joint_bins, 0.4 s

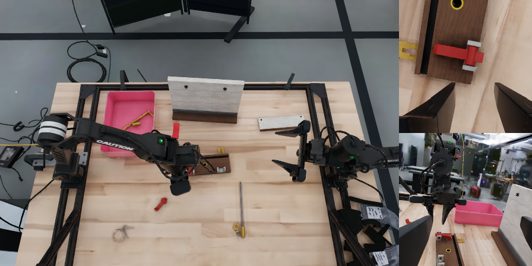R joints 3 1 0 4 13 -11, 25 -218 211, 17 98 6, 97 -18 18, 80. L joints -1 106 70 -41 -2 -17, -3 79 63, 4 -23 -97, -96 -27 2, 33. Camera -305 10 1041, 41 0 -91, 0 -100 -1

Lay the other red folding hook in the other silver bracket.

128 128 128 128 128 128 255 121 139 145 96 138 86 101
